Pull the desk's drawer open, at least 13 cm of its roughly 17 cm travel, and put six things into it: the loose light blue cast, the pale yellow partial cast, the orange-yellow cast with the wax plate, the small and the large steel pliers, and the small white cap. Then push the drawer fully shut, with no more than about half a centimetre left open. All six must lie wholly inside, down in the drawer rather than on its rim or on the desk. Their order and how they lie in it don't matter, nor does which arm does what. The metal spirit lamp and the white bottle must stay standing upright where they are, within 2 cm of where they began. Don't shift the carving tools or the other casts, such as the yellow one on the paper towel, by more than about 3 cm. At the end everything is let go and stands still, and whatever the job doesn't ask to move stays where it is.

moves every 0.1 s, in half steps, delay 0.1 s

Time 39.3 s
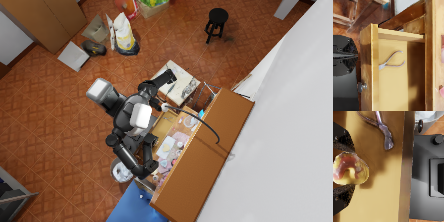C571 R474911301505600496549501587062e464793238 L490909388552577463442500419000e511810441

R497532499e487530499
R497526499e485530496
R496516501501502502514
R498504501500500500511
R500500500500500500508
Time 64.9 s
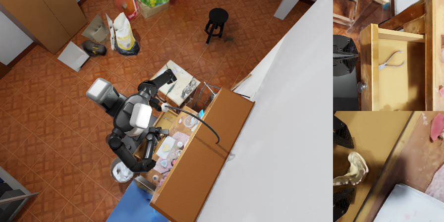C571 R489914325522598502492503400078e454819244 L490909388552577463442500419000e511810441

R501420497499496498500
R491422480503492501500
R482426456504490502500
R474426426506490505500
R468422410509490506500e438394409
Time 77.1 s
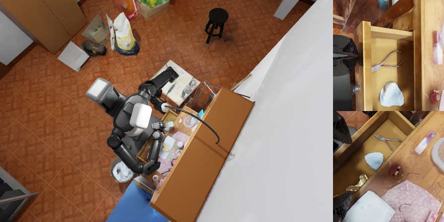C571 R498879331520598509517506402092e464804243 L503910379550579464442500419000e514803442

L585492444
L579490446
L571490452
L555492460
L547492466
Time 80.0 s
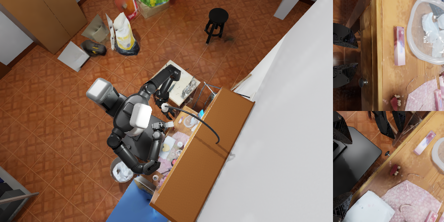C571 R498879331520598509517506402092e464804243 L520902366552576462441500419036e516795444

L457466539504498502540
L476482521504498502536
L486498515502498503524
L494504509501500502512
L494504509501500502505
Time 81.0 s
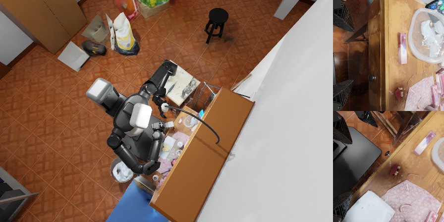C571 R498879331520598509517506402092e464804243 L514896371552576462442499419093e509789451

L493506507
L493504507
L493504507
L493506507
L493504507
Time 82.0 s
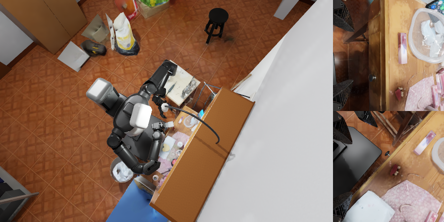C571 R498879331520598509517506402092e464804243 L514896371552576462442499419093e509789451

L494506509
L493504507
L493504507
L494504509
done
